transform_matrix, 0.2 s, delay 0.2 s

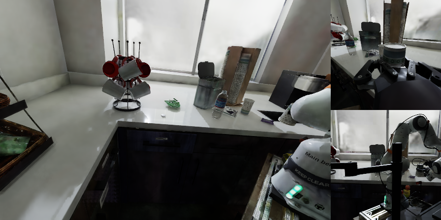R 457 99 121, 20 98 -4, 98 -20 0, 72. Camera -655 160 392, 68 60 -42, 70 -71 11
matrix: 0.007 0.980 0.201 0.457 0.038 -0.201 0.979 0.099 0.999 0.001 -0.039 0.121; gripper: 0.072

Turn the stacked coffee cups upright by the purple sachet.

matrix: 0.031 0.969 0.245 0.470 -0.006 -0.245 0.970 0.085 0.999 -0.032 -0.002 0.135; gripper: 0.071
